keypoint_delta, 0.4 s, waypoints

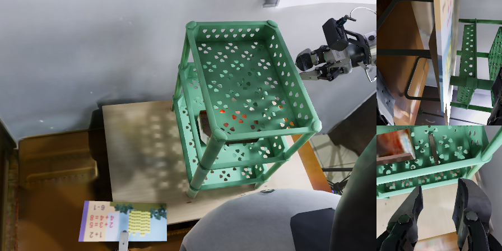R 364 566 521, -81 59 2, 2 0 100, 34. L -37 858 160, -2 18 98, 0 -98 18, 112. Camera 858, 13 85 51, 99 -15 0

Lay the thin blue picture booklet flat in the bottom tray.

R500500500500500500500500500 L500500500500553491500447510
